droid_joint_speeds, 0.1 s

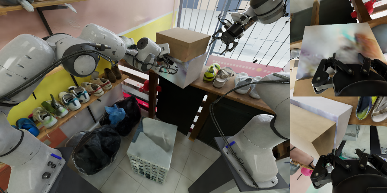R joints -92 43 88 -114 -2 107 -144, 521 -482 285, -11 64 -76, -64 -63 -44, 88. L joints -51 56 4 -72 -2 181 6, 623 -211 171, 55 -57 -61, 78 62 13, 89. Camera -235 0 624, 73 -3 -69, -6 -100 -2

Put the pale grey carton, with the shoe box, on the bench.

[-0.07, 0.02, 0.03, -0.06, 0.01, 0.04, -0.02, 0.01, 0.01, 0.13, 0.01, 0.21, 0.01, -0.04, 0.01, 0.00]
